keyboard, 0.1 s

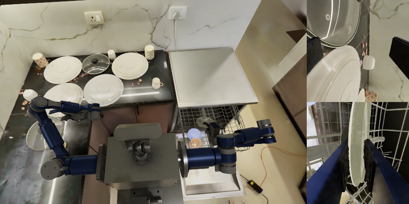R 437 1291 561, -8 64 76, -7 -77 64, 15. L -647 965 502, -94 35 -3, -35 -94 3, 85. Camera 1032, -1 85 53, 100 1 0

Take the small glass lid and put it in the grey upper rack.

R> x15 L> a1 f1 s2 j1
